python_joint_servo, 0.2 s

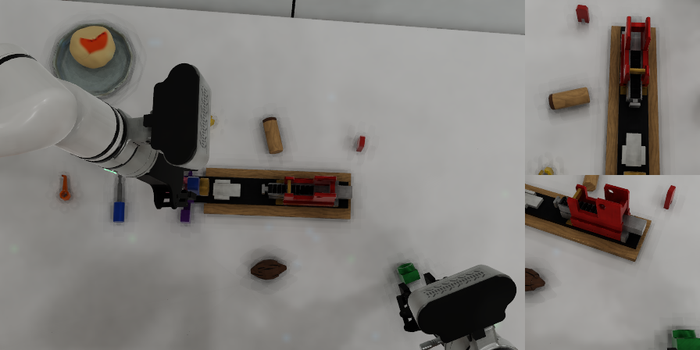R joints 64 94 -39 122 165 77 143, 208 -177 36, 44 19 -88, 41 -91 1, 28. L joints -49 -83 -41 -76 -88 59 229, 324 122 72, 1 -27 -96, -100 -1 0, 30. Camera 159 19 910, 21 1 -98, 5 -100 0
right.servo_j([1.115, 1.639, -0.687, 2.130, 2.873, 1.345, 2.499])
right.gripper.move(0.028)
left.servo_j([-0.854, -1.446, -0.724, -1.332, -1.540, 1.034, 3.991])
left.gripper.move(0.030)

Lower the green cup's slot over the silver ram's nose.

right.servo_j([1.099, 1.627, -0.655, 2.103, 2.880, 1.306, 2.469])
right.gripper.move(0.029)
left.gripper.move(0.031)
